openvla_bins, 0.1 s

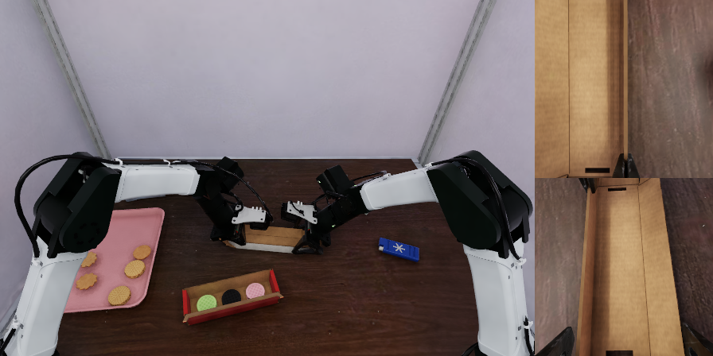R 79 163 808, -66 54 52, 11 -62 78, 81. L -67 168 793, 42 73 54, -11 63 -77, 2. Camera 665, 0 -77 -64

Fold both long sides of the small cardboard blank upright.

128 128 128 129 128 127 217 128 128 128 128 128 128 0
